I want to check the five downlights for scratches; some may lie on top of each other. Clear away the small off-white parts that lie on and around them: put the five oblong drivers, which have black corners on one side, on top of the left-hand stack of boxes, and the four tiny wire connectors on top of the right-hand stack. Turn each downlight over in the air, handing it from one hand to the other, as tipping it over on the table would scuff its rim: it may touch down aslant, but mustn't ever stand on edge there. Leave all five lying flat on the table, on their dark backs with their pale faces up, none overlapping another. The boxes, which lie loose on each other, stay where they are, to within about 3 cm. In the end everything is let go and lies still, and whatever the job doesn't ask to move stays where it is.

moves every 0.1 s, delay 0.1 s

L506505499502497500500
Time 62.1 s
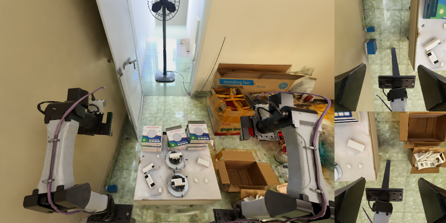C546 R597633337501589545600501497087 L422630341503589546600499495087

L511510498504495499500
L526525495505489497500
L537532494509483495500
L547542494511477493500
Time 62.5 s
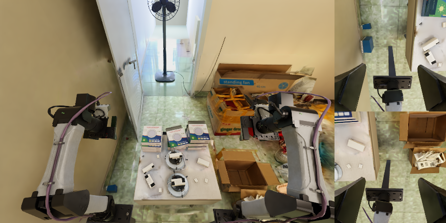C546 R597633337501589545600501497087 L428639339504590543600497498087

L550546499513472491500
L551548504513468490500
L552548508514465489500
L553553509513464490500
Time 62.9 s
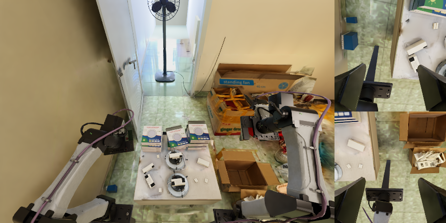C546 R597633337501589545600501497087 L446659333500589545599493514087

L553558508512463491500
L550553508512464491500
L547549509513465491500
L535537510512470493500
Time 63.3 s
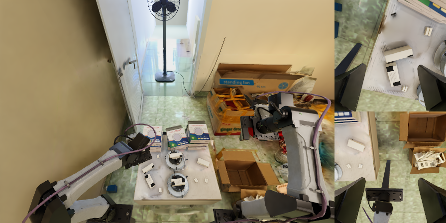C546 R597633337501589545600501497087 L464681329492588546592489537087

L525529510510475495500
L511516510507481497500
L502510508505487499500
L497503505504492501500
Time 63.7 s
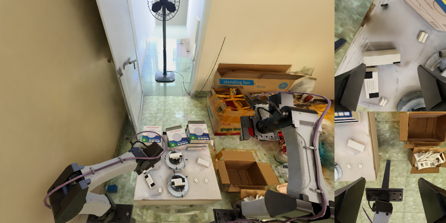C546 R597633337501589545600501497087 L473691331486586548582483554087

L495501504503495502500
L495501502502497503500
L495501501502498503500
L494501501502498503500
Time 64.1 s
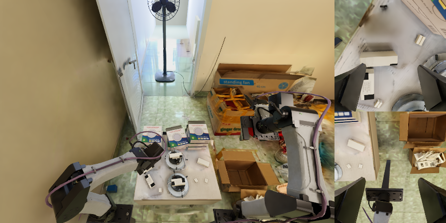C546 R597633337501589545600501497087 L473691331485586549580481557087

L494501501502498503500
L494501501502498504500
L494501501502499504500
L494501501502499504500
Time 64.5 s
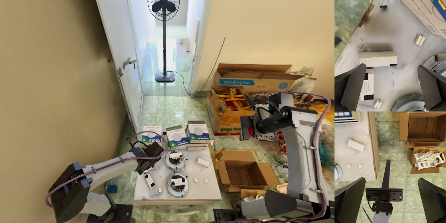C546 R597633337501589545600501497087 L473691332485586549580481557087

L494501500501499503500
L494501500501499504500
L494501500501499504500
L494501500501499504500
L494501500501499504500
L494501500501499504500
L495501499501499503500
